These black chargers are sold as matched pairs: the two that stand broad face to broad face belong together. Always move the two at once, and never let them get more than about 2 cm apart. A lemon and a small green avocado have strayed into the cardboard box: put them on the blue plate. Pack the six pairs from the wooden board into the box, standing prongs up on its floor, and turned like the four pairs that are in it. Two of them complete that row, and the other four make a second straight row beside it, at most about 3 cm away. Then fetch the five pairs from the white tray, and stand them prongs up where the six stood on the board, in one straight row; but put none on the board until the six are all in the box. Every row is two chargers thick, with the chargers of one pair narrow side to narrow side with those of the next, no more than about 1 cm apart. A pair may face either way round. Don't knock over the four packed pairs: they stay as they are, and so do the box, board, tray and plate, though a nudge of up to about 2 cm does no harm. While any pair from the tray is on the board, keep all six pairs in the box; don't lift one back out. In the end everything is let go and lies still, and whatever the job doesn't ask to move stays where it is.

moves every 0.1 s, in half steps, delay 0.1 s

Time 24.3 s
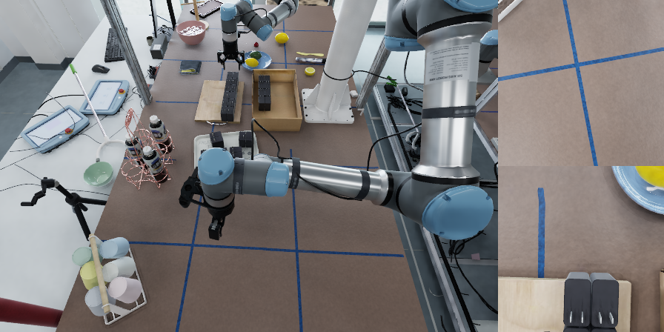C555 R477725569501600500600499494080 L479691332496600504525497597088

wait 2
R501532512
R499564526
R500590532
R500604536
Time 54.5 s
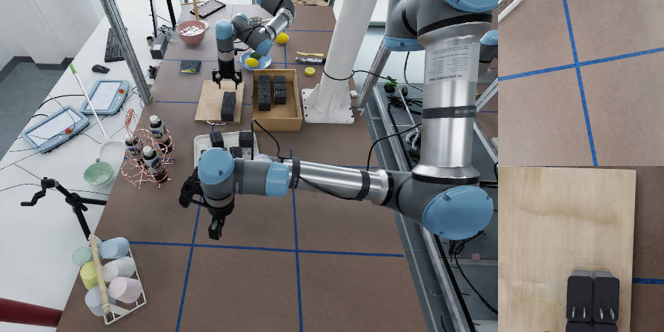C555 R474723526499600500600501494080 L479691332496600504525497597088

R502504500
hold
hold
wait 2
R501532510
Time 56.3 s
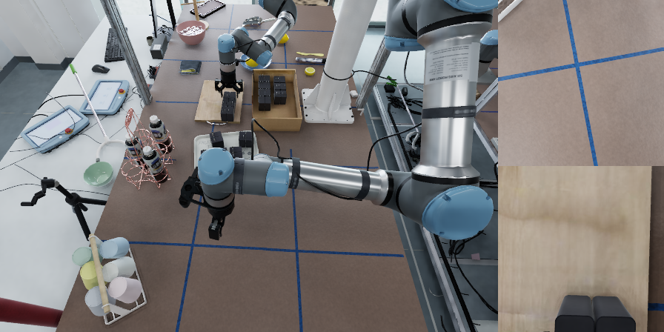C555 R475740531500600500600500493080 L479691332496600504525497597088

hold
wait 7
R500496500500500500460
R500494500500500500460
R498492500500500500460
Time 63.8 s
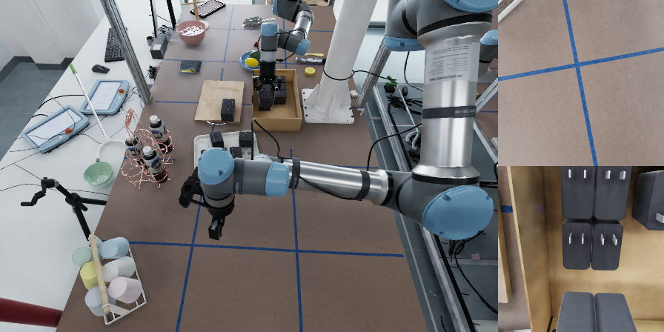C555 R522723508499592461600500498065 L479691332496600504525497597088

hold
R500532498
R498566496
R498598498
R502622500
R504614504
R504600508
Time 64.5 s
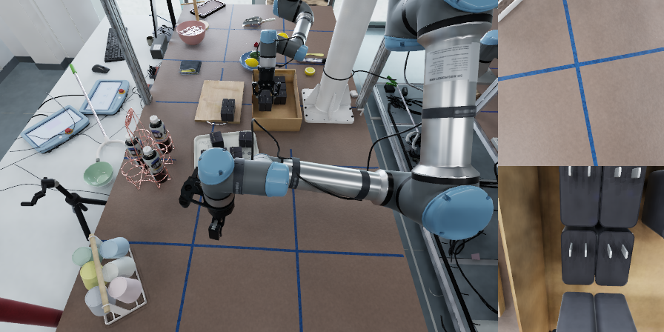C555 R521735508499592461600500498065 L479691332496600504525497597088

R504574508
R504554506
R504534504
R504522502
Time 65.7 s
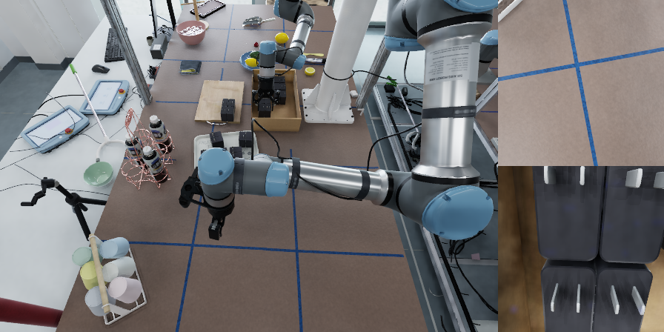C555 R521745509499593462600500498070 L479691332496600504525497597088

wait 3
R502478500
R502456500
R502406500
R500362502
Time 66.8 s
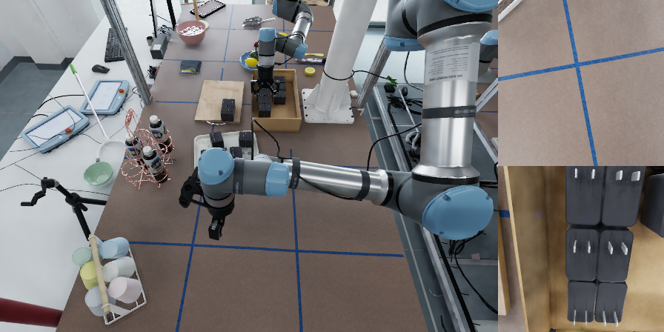C555 R516725507499594466600500498070 L479691332496600504525497597088

R312464460542506498510
R297484456546506498510
R299498456546506498506
R304506458544506498500
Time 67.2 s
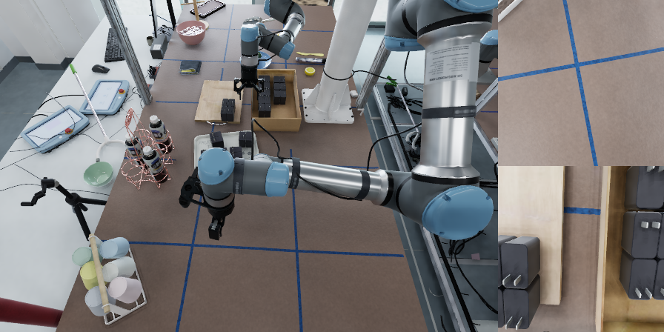C555 R494722502499599483600500496081 L479691332496600504525497597088

R340508466536504498500
R373508475530504498500
R415504486520502499500
R448500495512502499500
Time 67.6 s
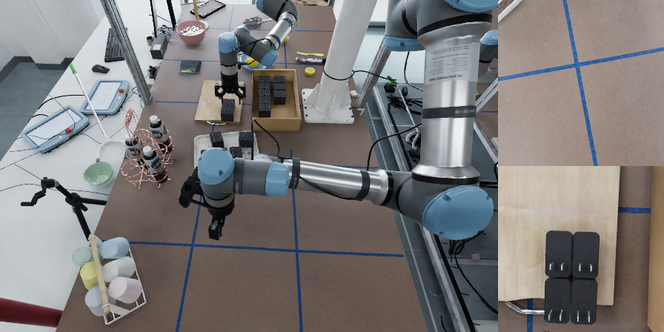C555 R476723497500600498600500494081 L479691332496600504525497597088

R470498500506502500500
R484498501
R490498503
R494498502
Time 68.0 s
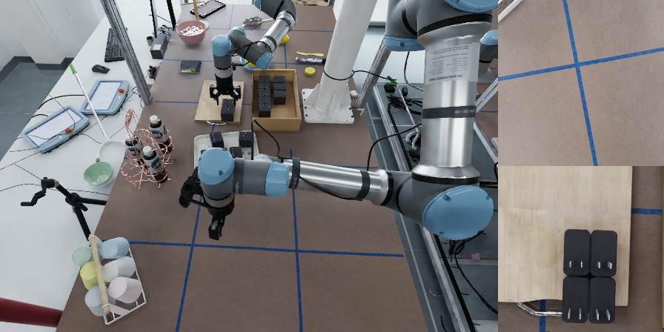C555 R473723497500600500600500494081 L479691332496600504525497597088

R496498502
R498498500
hold
hold
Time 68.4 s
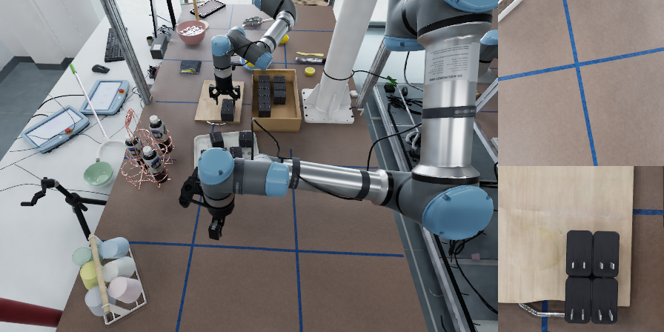C555 R472723497500600500600500493081 L479691332496600504525497597088

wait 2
R501532512
R501564524
R502588530
R504606534
R505596526
R505580518
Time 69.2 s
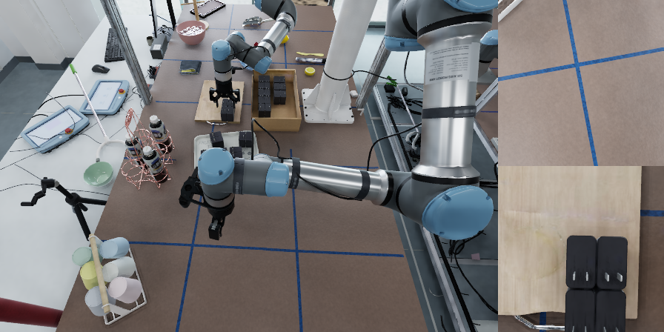C555 R472733500500600500600500493081 L479691332496600504525497597088

R505556512
R504536508
R504522506
R506514504
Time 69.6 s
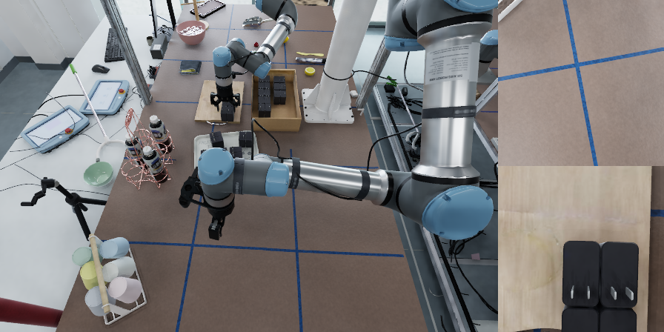C555 R472738501500600500600500493081 L479691332496600504525497597088

R506512504
R506510502
R504508502
R502506502
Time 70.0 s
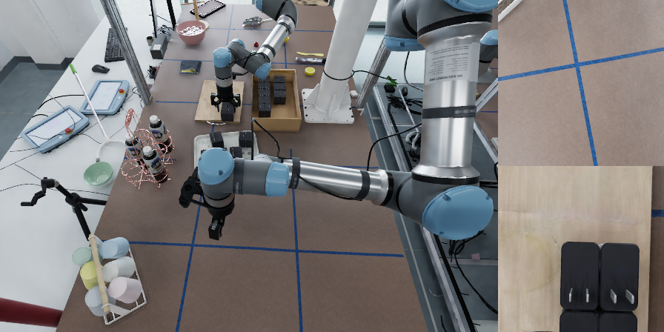C555 R472739501500600500600500493081 L479691332496600504525497597088

hold
hold
hold
hold
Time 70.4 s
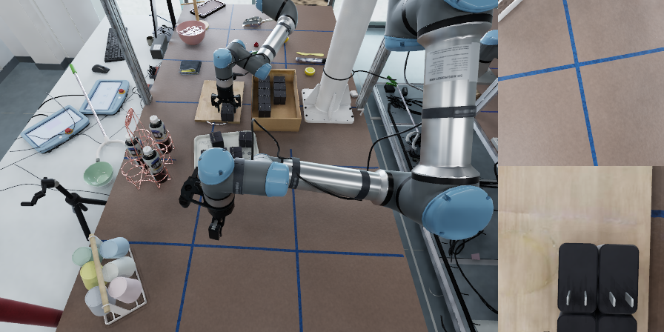C555 R472740502500600500600500493081 L479691332496600504525497597088

hold
R500496500500500500460
R500492500500500500460
R500490500500500500460
R500490500
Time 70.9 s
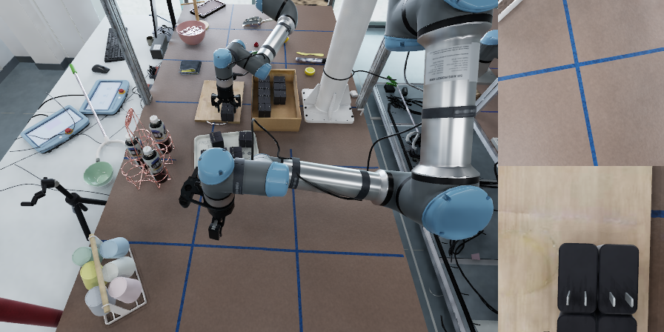C555 R472740502500600500600500493074 L479691332496600504525497597088

R498472500500500500460
R498454500500500500460
R502410500500500500460
R504370500500500500460
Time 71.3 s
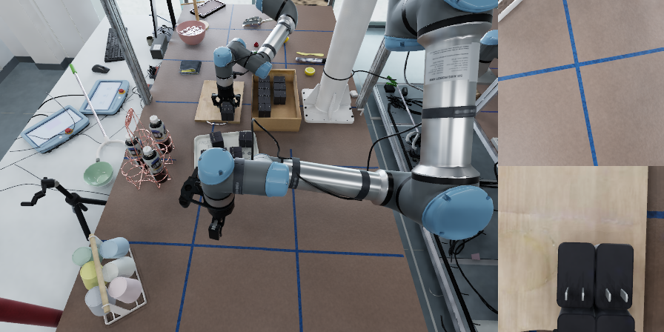C555 R473736501500600500600500493064 L479691332496600504525497597088

R544360494
R579360488
R623394482500498500490
R659430476
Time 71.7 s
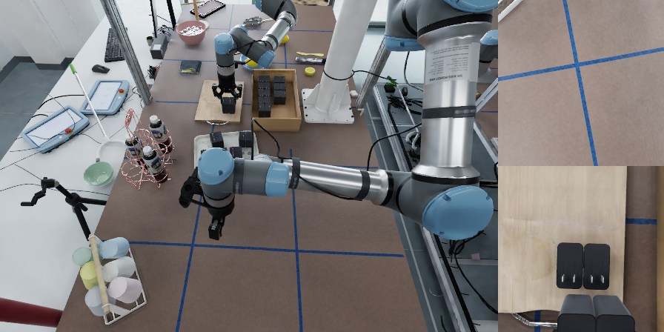C555 R478720500500600500600500494064 L479691332496600504525497597088

R681468471500496500490
R691494470
R687514470500496500490
R679528471
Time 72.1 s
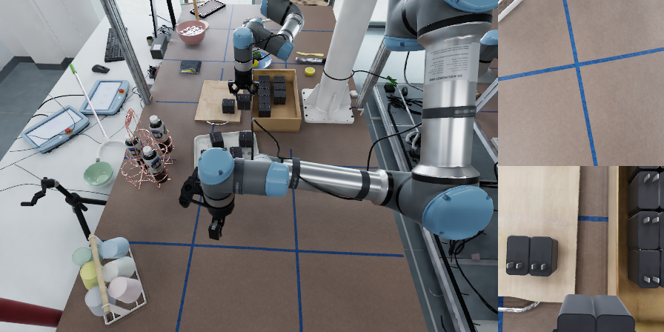C555 R500716497500600500600500495064 L479691332496600504525497597088

R645530476
R615528482
R575520488
R546512494
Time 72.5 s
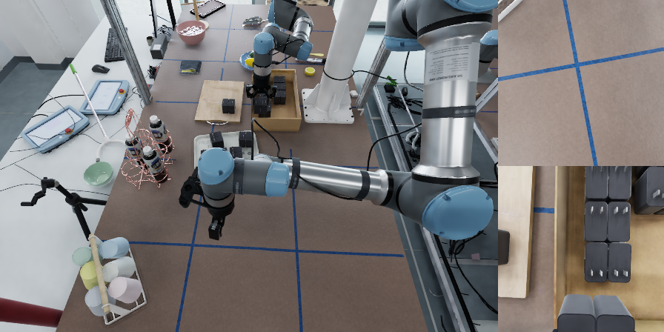C555 R517720494500600501600500496064 L479691332496600504525497597088

R524506497
R512502497
R506500500
hold
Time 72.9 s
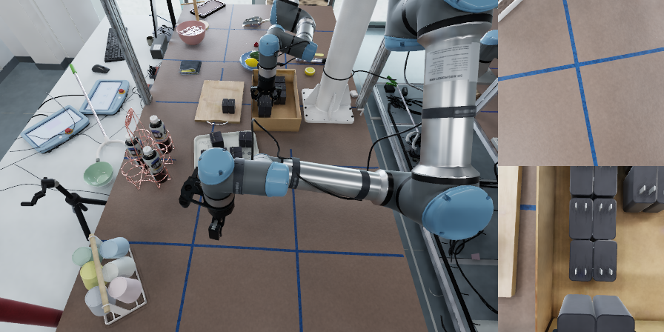C555 R520721494500600501600500496064 L479691332496600504525497597088

hold
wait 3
R500534500500498500490
R500568502
R500602502
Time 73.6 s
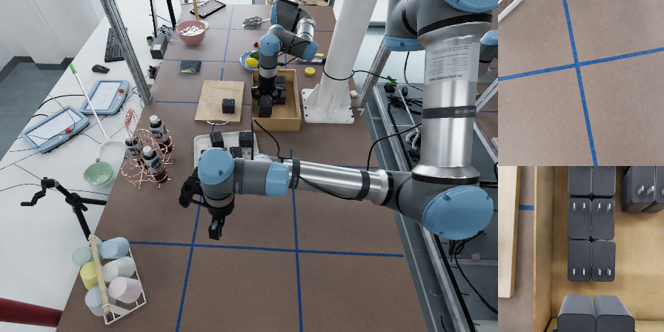C555 R520722494500600500600500496064 L479691332496600504525497597088

R500624504
R500616506
R500602508
R500574508
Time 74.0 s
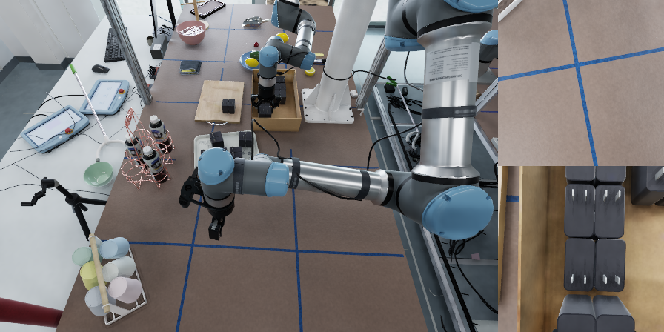C555 R520736494500600500600500497064 L479691332496600504525497597088

R500552506
R500534504
R500522502
R500512500500500500514
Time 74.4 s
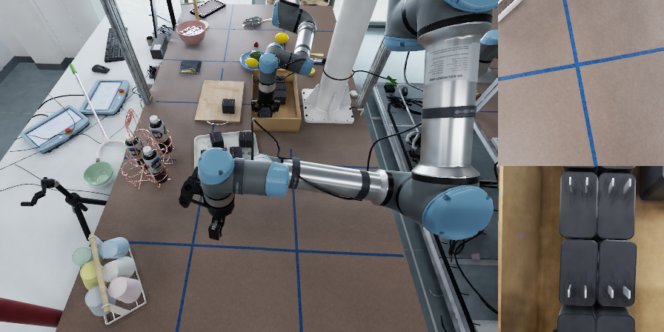C555 R520742495500600500600500497064 L479691332496600504525497597088

R500506500500500500508
R500504500500500500508
R500502500500500500508
R500502500500500500508
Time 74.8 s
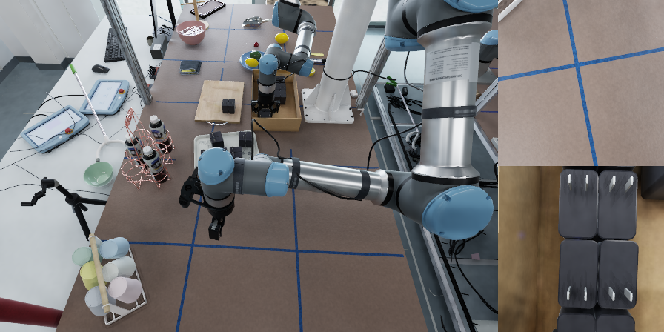C555 R520742495500600500600500497075 L479691332496600504525497597088

hold
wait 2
R500482500
R500460500
R496412502
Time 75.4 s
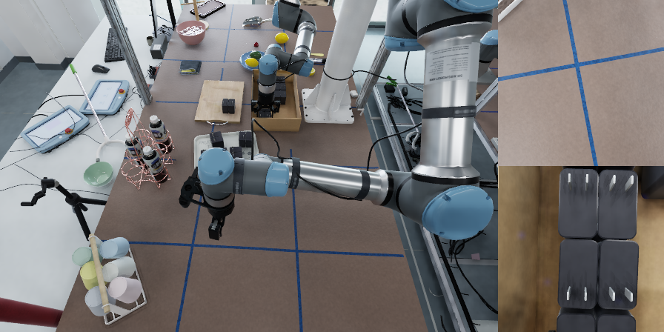C555 R520742495500600501600500497072 L479691332496600504525497597088

R492370502
R447368519492500500500
R408382537484502501500
R367416555478502501508
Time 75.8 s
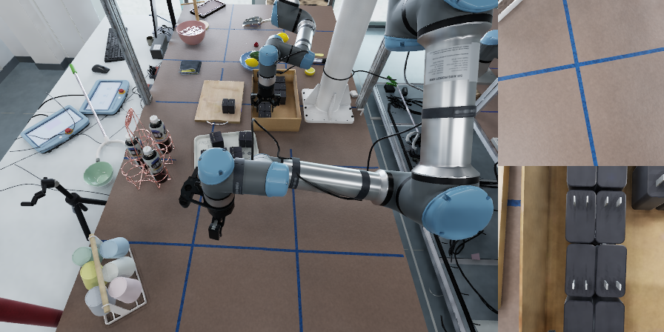C555 R518728496500600499600499497072 L479691332496600504525497597088

R339450570476504501508
R324474577474504501508
R316490580472504501508
R318504580472504501505
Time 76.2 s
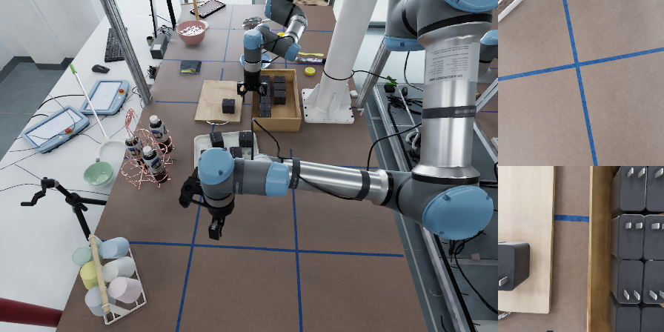C555 R498723504500599489600499495081 L479691332496600504525497597088

R324510577474504501500
R355512566478502503500
R385510552484502503500
R424506536490502503500
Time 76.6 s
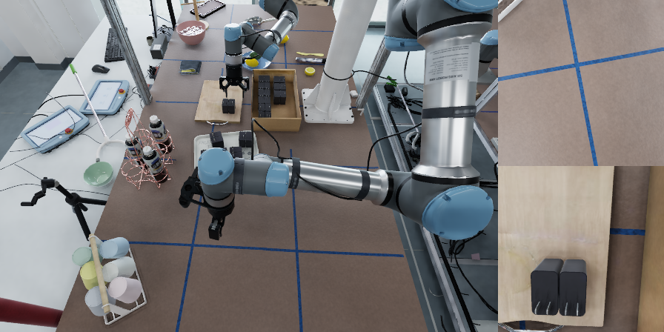C555 R479725512499598479600500494080 L479691332496600504525497597088

R453502522494500500500
R475500513
R486500507
R492498504
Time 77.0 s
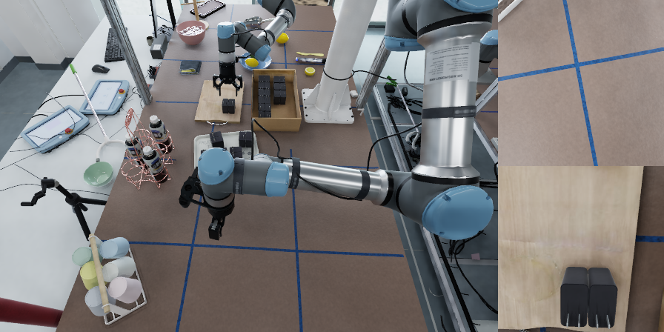C555 R474725515499597476600500494080 L479691332496600504525497597088

R494498502
R496498502
hold
hold
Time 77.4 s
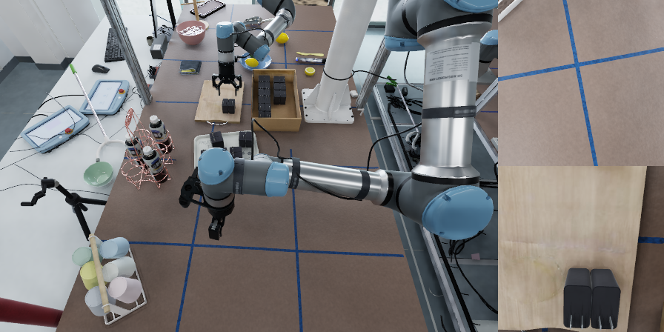C555 R473725515499597476600499494080 L479691332496600504525497597088

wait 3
R502532502
R500564506
R500588506
R504602504
R504590500
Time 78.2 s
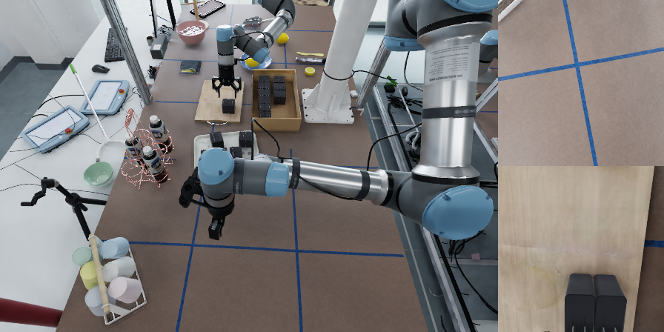C555 R473732516499597476600500494080 L479691332496600504525497597088

R504576496
R504552494
R504532494
R504516492
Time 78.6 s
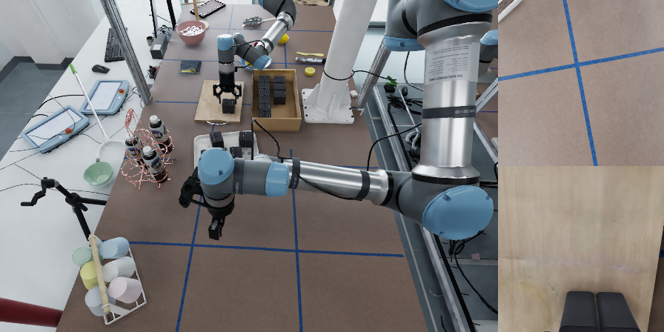C555 R473741516499597476600500494080 L479691332496600504525497597088

R504508494
R504504494
R504502494
R504500496
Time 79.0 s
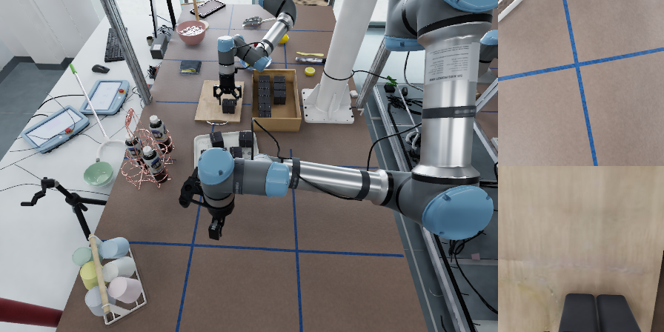C555 R473742516499597476600500494080 L479691332496600504525497597088

R502500496
hold
hold
hold
